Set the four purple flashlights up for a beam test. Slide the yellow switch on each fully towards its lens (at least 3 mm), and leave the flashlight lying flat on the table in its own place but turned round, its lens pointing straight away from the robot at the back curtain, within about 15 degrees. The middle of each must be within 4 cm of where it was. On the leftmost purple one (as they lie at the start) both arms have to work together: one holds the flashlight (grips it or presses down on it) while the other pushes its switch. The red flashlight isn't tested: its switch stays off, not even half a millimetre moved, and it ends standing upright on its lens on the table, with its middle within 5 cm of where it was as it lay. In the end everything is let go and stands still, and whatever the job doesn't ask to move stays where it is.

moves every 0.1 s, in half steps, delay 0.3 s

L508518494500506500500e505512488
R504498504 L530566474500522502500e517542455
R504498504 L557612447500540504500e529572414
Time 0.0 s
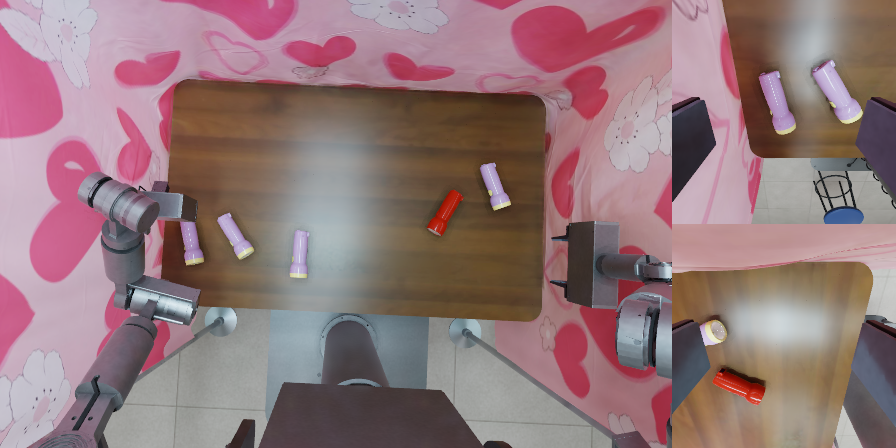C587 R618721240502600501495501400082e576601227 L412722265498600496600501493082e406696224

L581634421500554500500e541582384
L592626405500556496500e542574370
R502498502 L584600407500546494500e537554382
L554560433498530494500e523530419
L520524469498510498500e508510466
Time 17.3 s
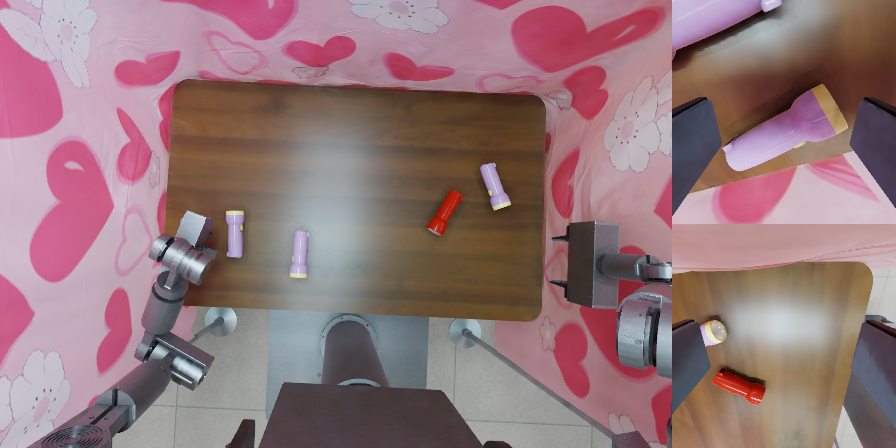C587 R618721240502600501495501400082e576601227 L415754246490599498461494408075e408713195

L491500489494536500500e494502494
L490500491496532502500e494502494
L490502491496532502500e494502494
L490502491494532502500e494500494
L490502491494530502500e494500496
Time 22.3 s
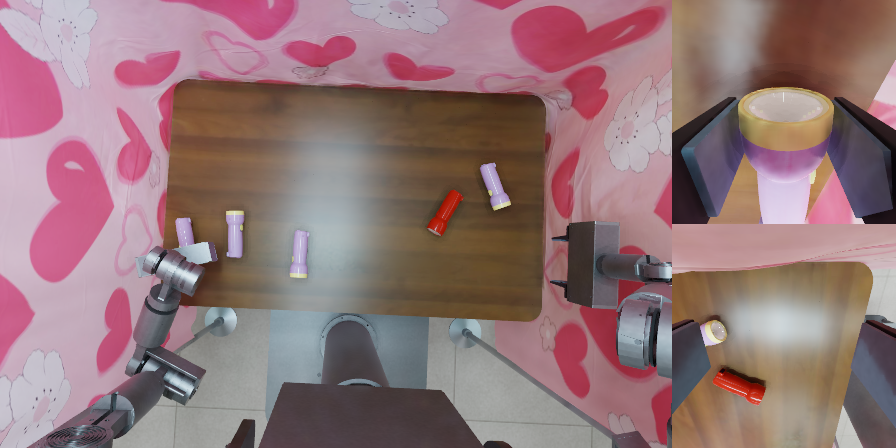C587 R618721240502600501495501400082e576601227 L408759239486599497403486478045e403715187

L500474500
L500486502
L500496502
hold
hold
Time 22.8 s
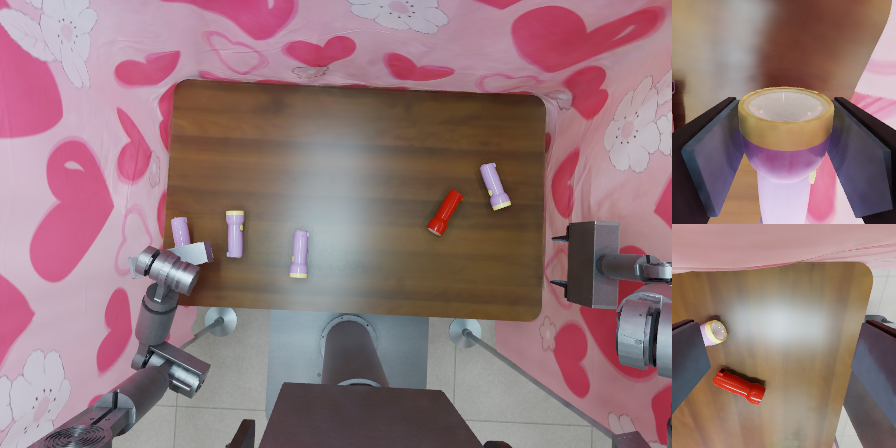C587 R618721240502600501495501400082e576601227 L408752240486599497404486478045e406714190

L502500500e502500502
L504500500500498500490e502500504
L508502504500494500490e502500504
L510502507500492498490e502498506
L514500507502490496490e502498506
L517502509502486496490e504498506
L521502511502484496490e506498508
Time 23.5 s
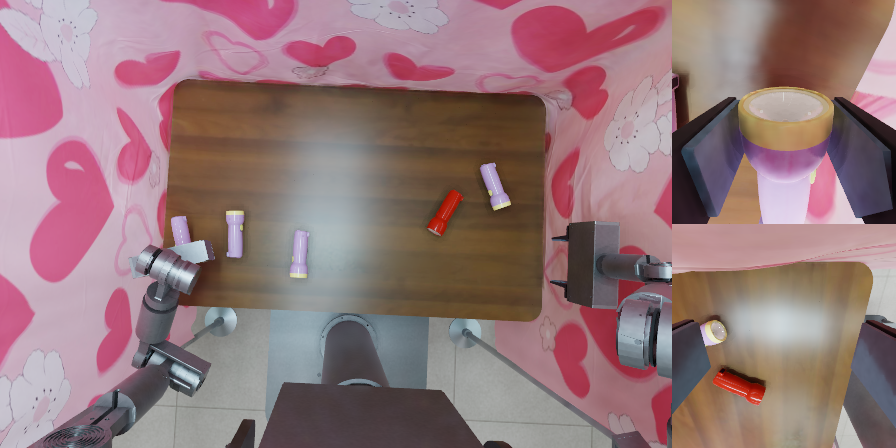C587 R618721240502600501495501400082e576601227 L409751240487599497404487475045e406714191

L525502514502482496490e505498510
L527502514502480494490e505498510
L529500514502478494490e505498510
L533500514502476494490e505498512
L537500516502474492490e505496512
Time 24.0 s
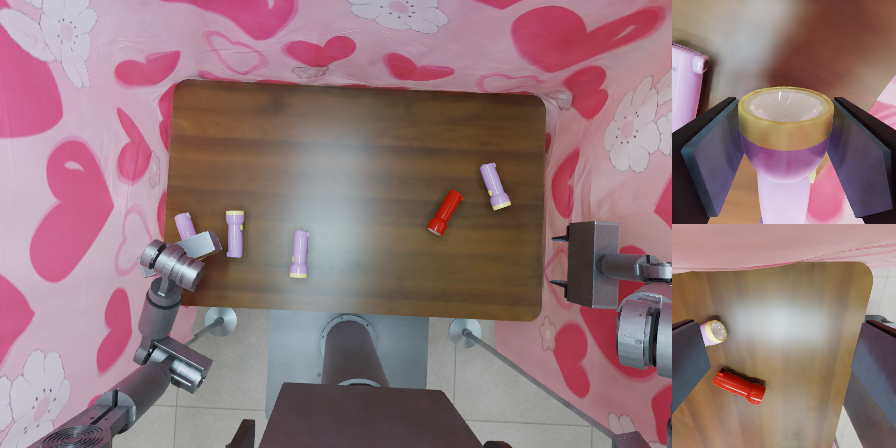C587 R618721240502600501495501400082e576601227 L414752243491600498409491460045e407714193

L539500516502472492490e507496512
L539500514500470492490e507496514
L541500514500470492490e507496514
L543498515500468492490e509494517
L547496515499468490490e509494517
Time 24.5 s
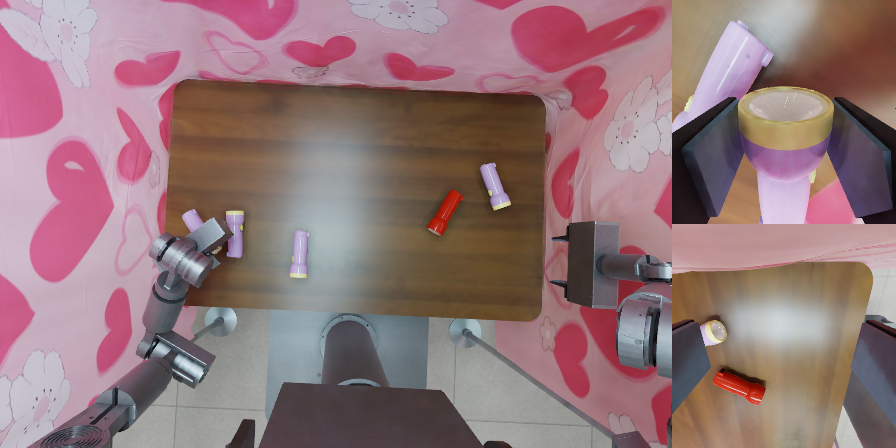C587 R618721240502600501495501400082e576601227 L424752247499600499421498438045e409713197

L547496515497466490490e509494519
L547496513496464492490e509492519
L549496511494464492490e509492519
L550494509493464490490e511492519
L550492509492464492490e511492519
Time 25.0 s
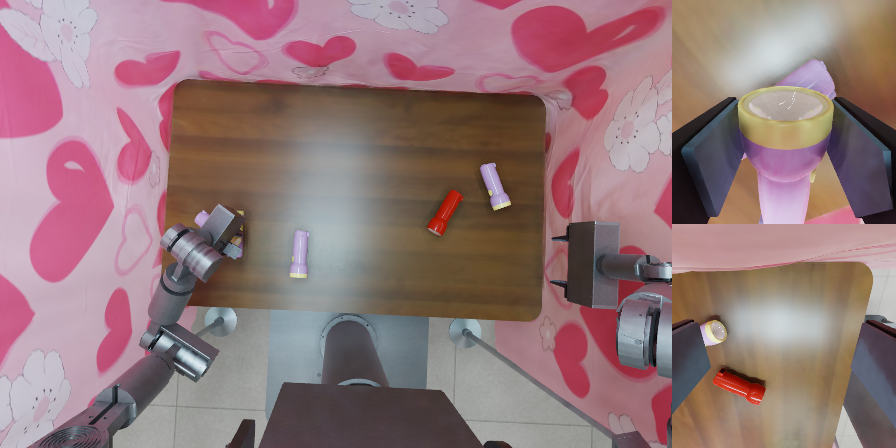C587 R618721240502600501495501400082e576601227 L436751251508600498445503417045e411711201

L550492509492462492490e509492519
L552492507490462491490e509492519
L550490505488462493490e511490519
L550488505488462493490e511490519
L548490503488464493490e509490517
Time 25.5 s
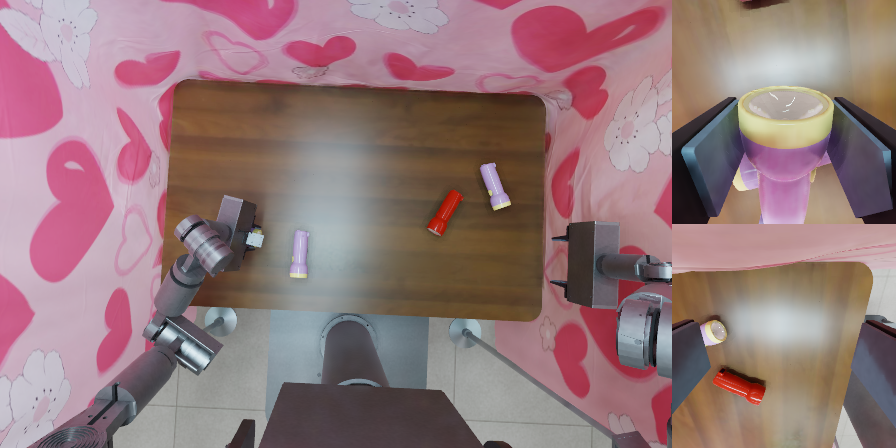C587 R618721240502600501495501400082e576601227 L450750253518598496478500402045e414709206

L546490501486464493490e509490517
L546488501486462493490e509490517
L544488501484464495490e509490517
L542488498484466497490e511488519
L542486498484466497490e509490517
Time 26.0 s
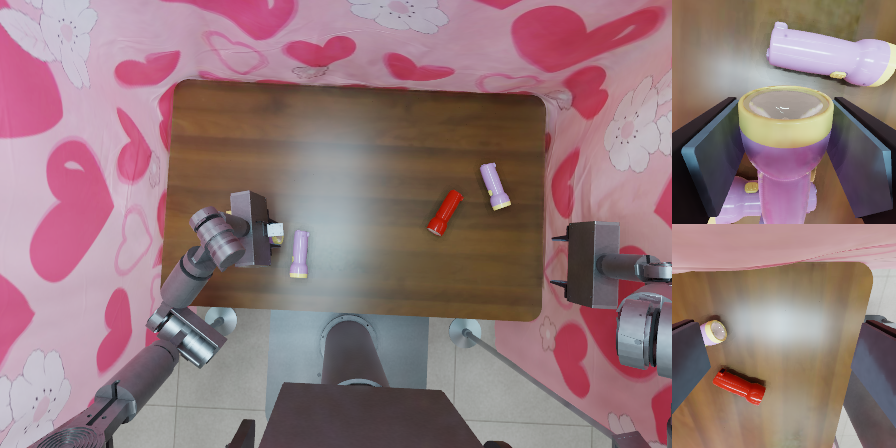C587 R618721240502600501495501400082e576601227 L463747254527596493514488402045e416707211

L540488496484466497490e509490515
L538488494484466497490e509490515
L536488494482470499490e507490514
L534488496482472499490e509488515
L530488496484472499490e507492512
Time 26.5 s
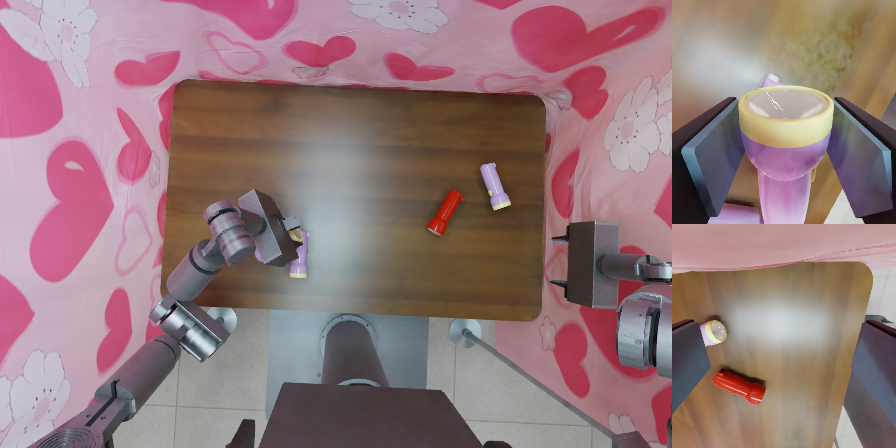C587 R618721240502600501495501400082e576601227 L475744253533593488545473415045e419704215

L528488494486474499490e505492510
L526490494486476501490e505492510
L524490495486476501490e507492510
L522490495486478501490e508492508
L520492495488482501490e506494508
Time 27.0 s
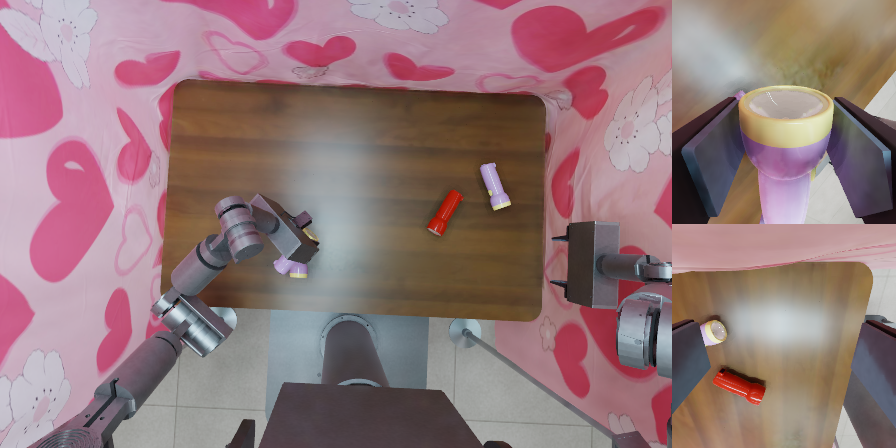C587 R618721240502600501495501400082e576601227 L483741251538591483565461435045e421701219

L518492495490484501490e504494506
L514494495490486499490e504496506
L512496497492488500490e502496504
L508496498494490502490e502496504
L506496498496494502490e504496504
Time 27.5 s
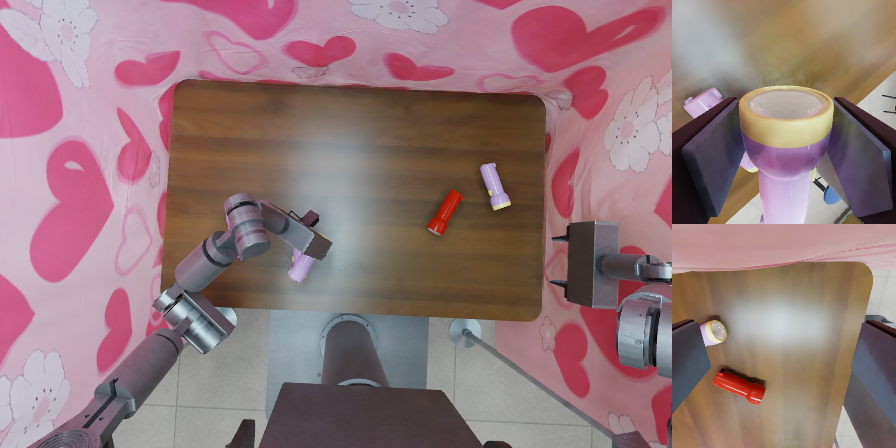C587 R618721240502600501495501400082e576601227 L489738250541589480575455452045e422700221

L504498498e502498502
Le500500500
hold
hold
hold
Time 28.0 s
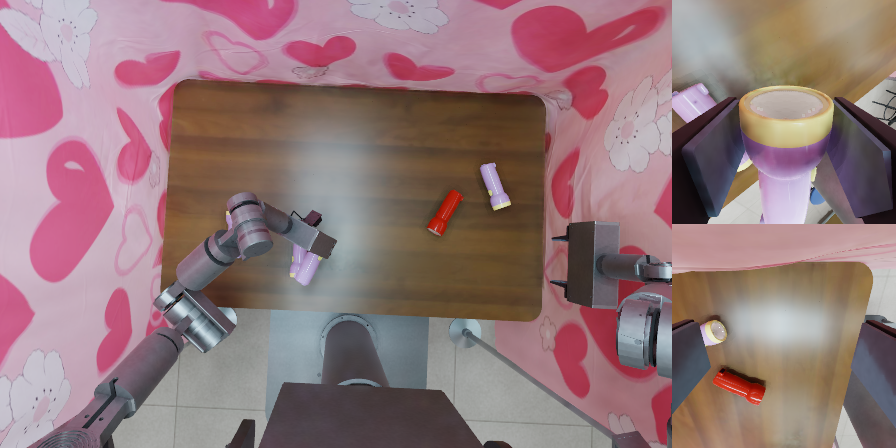C587 R618721240502600501495501400082e576602227 L491737249542588479578453459045e423699222

hold
R482510505500498504500e500504502
R431538512497494516500e497520510
R365568516496488532500e497540520
R301588510493486548500e498558526
R250586499490490562500e498572530
R216564489490496572500e498580528
R204532484488504575500e501584524
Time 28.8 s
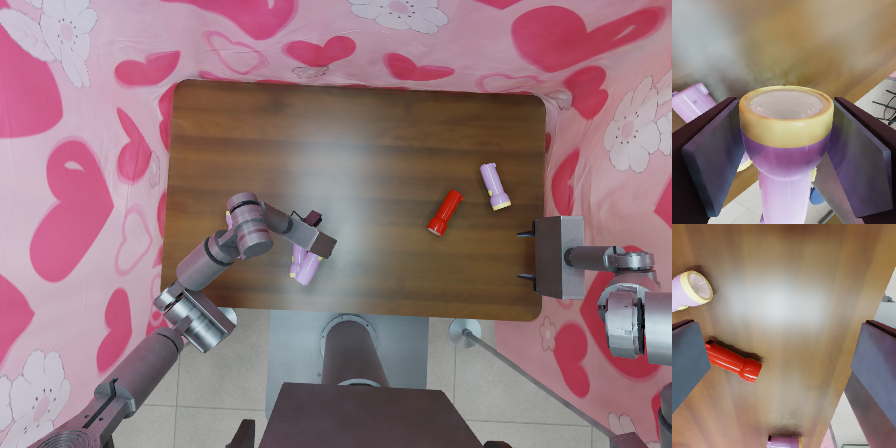C587 R597731243485599499501499400082e576607229 L491737249542588479578453459045e423699222

R220494489488512575500e503584520
R256464500488518569500e503578514
R307450513486522559500e504568508
R367452520489520545500e504554504
R427468514494512526500e502532502
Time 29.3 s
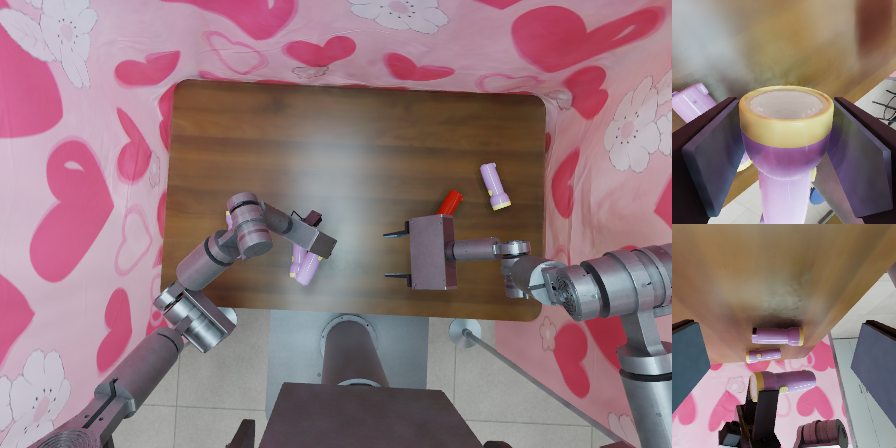C587 R524739242427568494501492400082e576627235 L491737249542588479578453459045e423699222

R474488504497506510500e500512500
R496498502
hold
hold
hold
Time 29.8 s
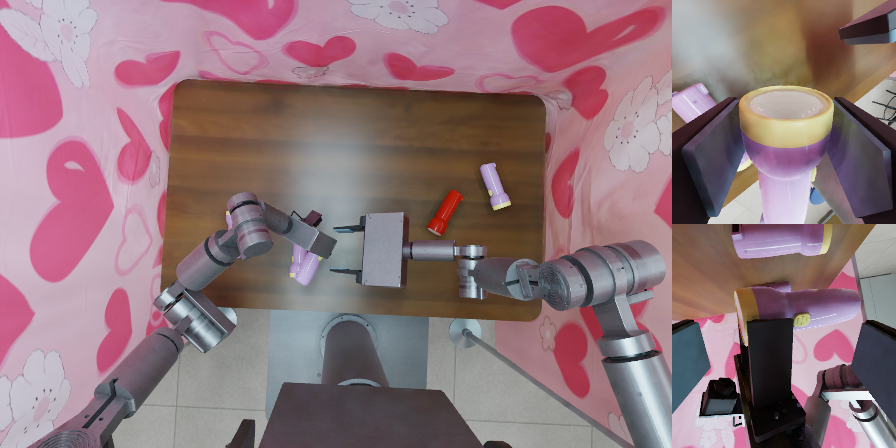C587 R499730245410544500492484402082e576637237 L491737249542588479578453459045e423699222

R490508501502500498500
R482516501504502498500
R480516499e512518505
R478514499e521520509
R478512503
R476512501
R478510499
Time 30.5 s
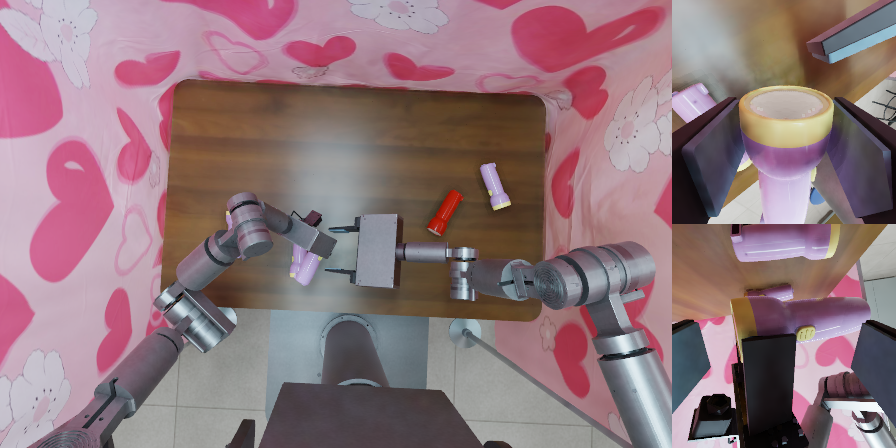C587 R496733246411545502491486401082e576640237 L491737249542588479578453459045e423699222

R484508505e522518507
R489506513e531520510
R497504520
R499504514
R501502512
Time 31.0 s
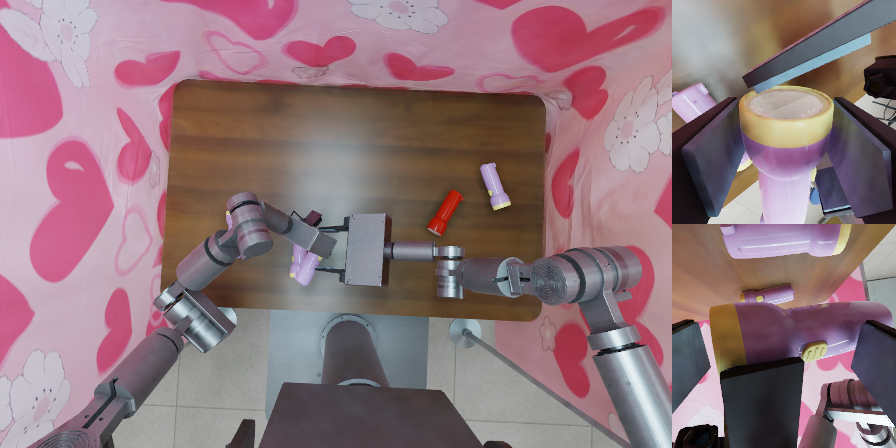C587 R490736247411545501491486401082e578645237 L491737249542588479578453459045e423699222

R503500514e524508507
R505500514e530508508
R507500516
R507500514
R507500514
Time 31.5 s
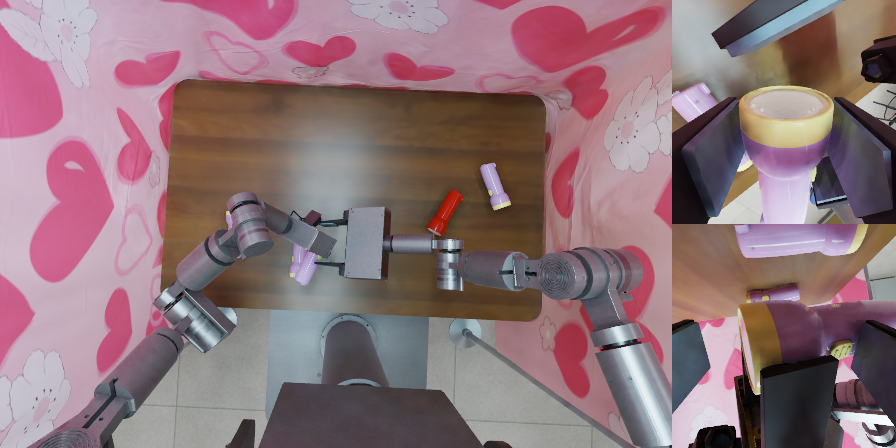C587 R490737249411545501492486401082e582648238 L490738250541589479579454459045e423699222

R503500510
R502500506e512502503
R508496496e520496507
R515492491
R515490489
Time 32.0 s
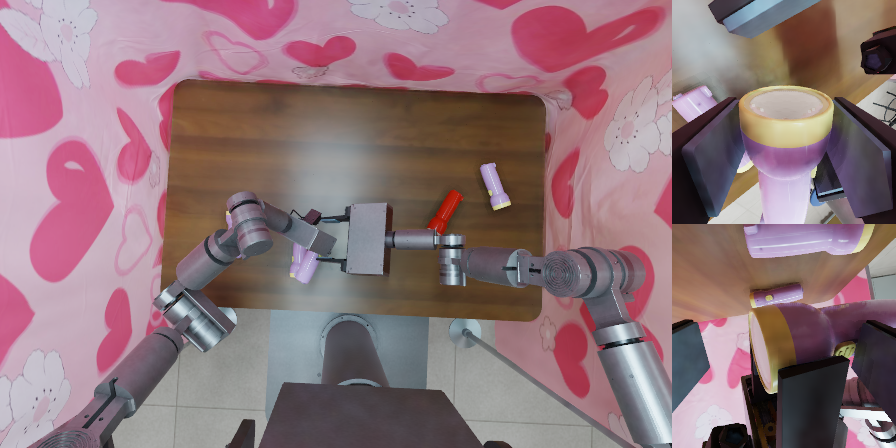C587 R491737251410545500492485401083e584649239 L491738250542589480579454459045e423699222

R508494492
R510492493
R517486489e528486508
R521484489e532484508
R514488497
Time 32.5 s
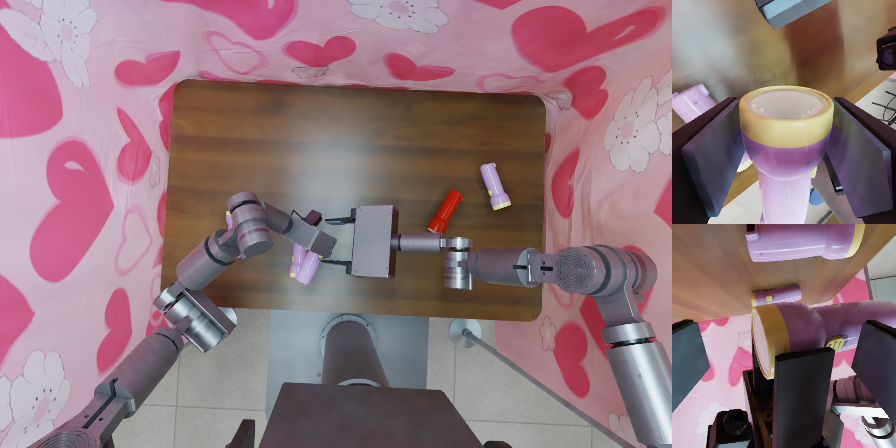C587 R494735250411545501491486401083e588647240 L491737250542588479579453460045e423699222

R512488493
R517486489
R521484489
R514488495
R506496498
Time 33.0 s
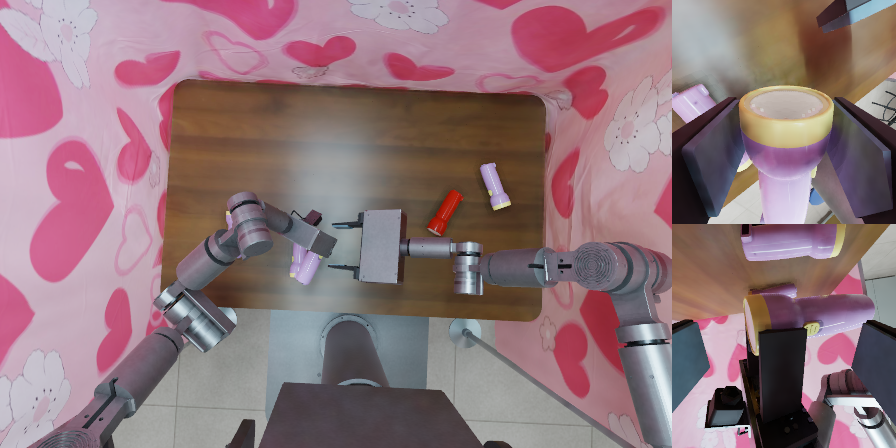C587 R498732247411545502491486401083e592644241 L491737250542588479579453459045e423699222

hold
hold
hold
L483508511502496502490e494504496
L434526534507488510490e479512487
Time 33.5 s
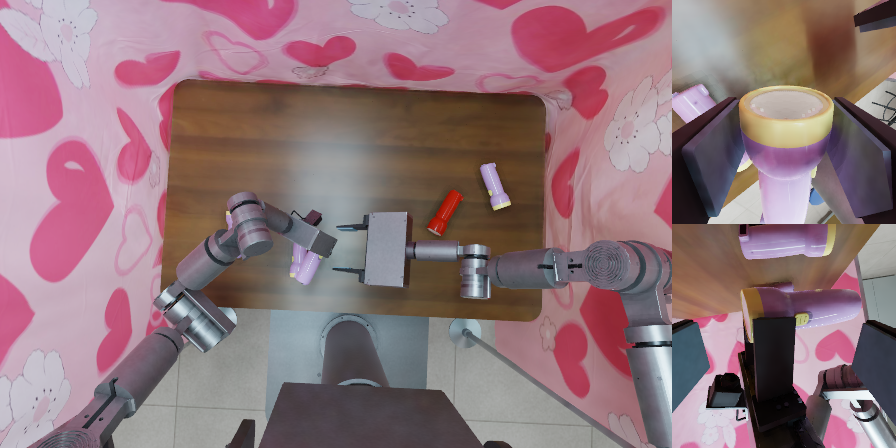C587 R500730246411545502491486401083e594641242 L491737250542588479579453459045e422699221

L371544554511478523490e459522474
L316554559512468533490e446528463
L275554549514462541490e437530454
L258544526509462543490e437526450
L271526502506464542490e443520455
L314512487502470536490e454514463
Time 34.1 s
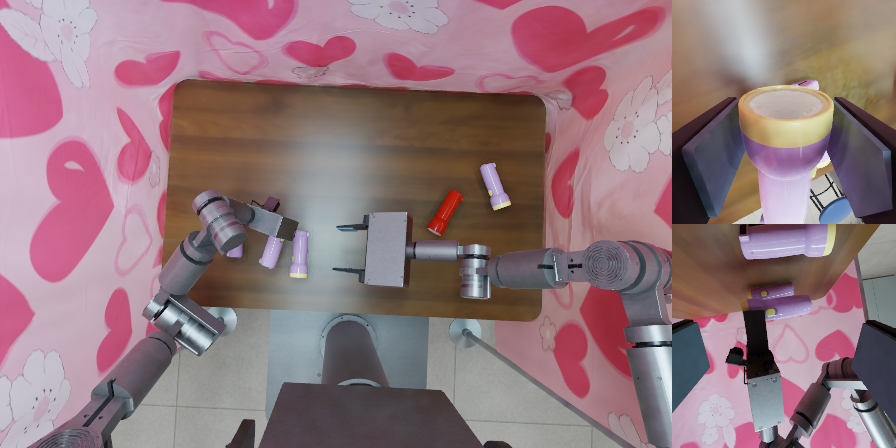C587 R500730246411545502491486401083e594641242 L460747261526596494592473472045e415703216

L387504485501482522490e471508476
L458500492500494506490e489504489
L492500498
hold
hold
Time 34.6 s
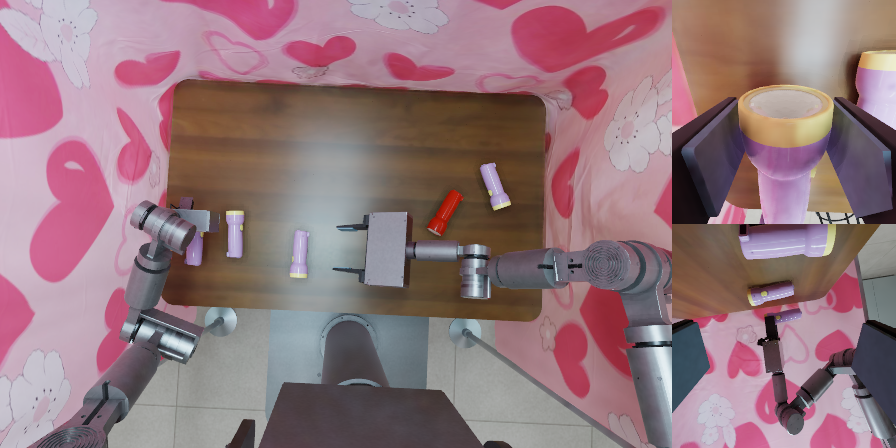C587 R500730246411545502491486401083e594641242 L413752261497600501600504496045e402707207

hold
L502512500
L500524500
L500528500
L500522500
L500522498
